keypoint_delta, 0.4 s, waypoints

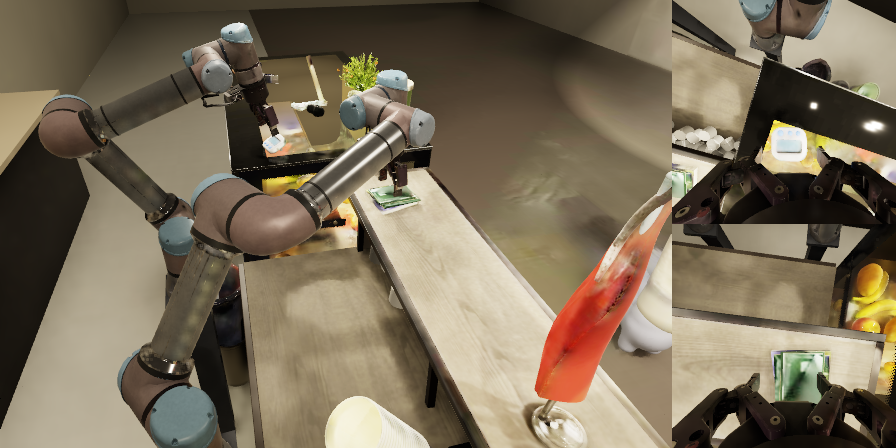R 158 653 1103, 7 100 2, -35 0 94, 88. L -205 585 1339, 21 97 13, -53 0 85, 87. Camera 1019, 0 58 82, 100 -1 0

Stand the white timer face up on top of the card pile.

R505428395520496507520497507 L499500501499500503502500494
